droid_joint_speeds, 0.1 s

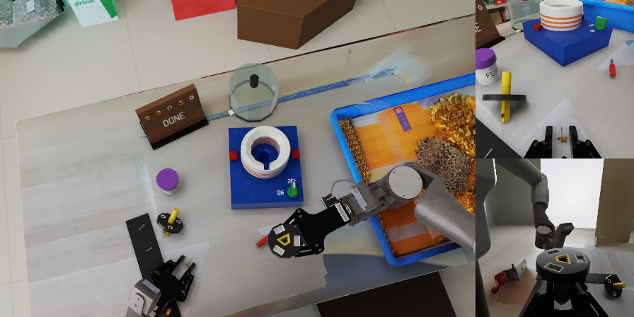R joints 18 62 -53 -93 58 -29 69, 271 -95 165, -15 99 1, 99 15 1, 20. L joints -47 62 116 -107 -43 -27 18, 317 94 11, 57 -75 -35, -80 -61 0, 21. Camera 160 26 985, 34 -11 -93, -31 -95 0

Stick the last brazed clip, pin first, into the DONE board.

[0.00, 0.00, 0.00, 0.00, 0.00, 0.00, 0.00, 1.00, -0.02, 0.02, 0.00, -0.06, -0.03, 0.10, 0.01, 0.78]
